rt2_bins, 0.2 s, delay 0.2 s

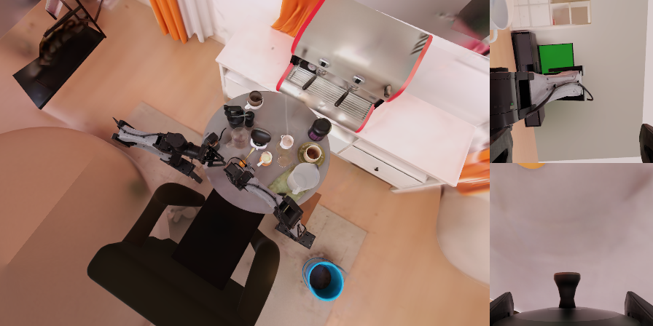R 85 39 71, 7 29 -95, -31 -90 -30, 74. L 73 83 406, 20 -98 0, -3 -1 100, 84. Camera -78 -115 1263, 22 13 -97, 51 -86 0

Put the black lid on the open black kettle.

0 132 121 140 144 107 137 74 143 120 117 143 132 112 62
